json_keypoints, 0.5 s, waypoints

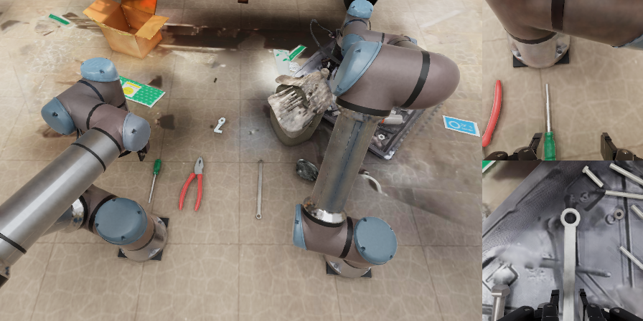R 715 -323 51, 2 0 -100, 9 -100 0, 24. L 220 379 152, -22 3 -98, 10 100 1, 67. Camera -172 10 935, 46 2 -89, 7 -100 1
{"right": {"points": [713.0, -323.0, 171.1, 712.8, -300.6, 51.2, 716.9, -344.4, 51.1]}, "left": {"points": [246.3, 376.1, 268.9, 224.6, 422.8, 152.1, 216.1, 336.2, 151.5]}}

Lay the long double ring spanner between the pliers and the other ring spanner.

{"right": {"points": [567.2, -352.9, 297.7, 582.0, -342.9, 178.6, 583.4, -362.9, 178.8]}, "left": {"points": [246.5, 375.9, 268.8, 224.9, 422.8, 152.0, 216.2, 335.6, 151.4]}}
